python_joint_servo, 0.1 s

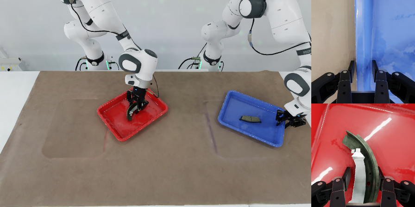R joints 14 12 25 -131 -47 136 118, 452 -126 16, 35 -29 -89, -65 -76 -1, 49. L joints 12 22 9 -111 -6 133 57, 565 681 22, 0 0 -100, -48 -88 0, 35. Camera 1044 -39 897, -58 4 -81, 3 100 2
right.servo_j([0.248, 0.203, 0.443, -2.293, -0.825, 2.367, 2.057])
right.gripper.move(0.049)
left.servo_j([0.217, 0.378, 0.154, -1.929, -0.099, 2.327, 0.990])
left.gripper.move(0.035)

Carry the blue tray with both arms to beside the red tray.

right.servo_j([0.250, 0.182, 0.443, -2.307, -0.810, 2.362, 2.044])
right.gripper.move(0.009)
left.servo_j([0.219, 0.392, 0.152, -1.905, -0.103, 2.306, 0.991])
left.gripper.move(0.000)
